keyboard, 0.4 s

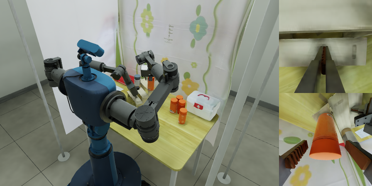R 84 719 1237, 5 87 50, -100 1 9, 68. L -30 885 1245, 32 94 15, 41 1 -91, 0. Camera 940, 0 56 83, 100 0 0

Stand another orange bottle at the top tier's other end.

R> d21 r45 s55 i1 e15 l3
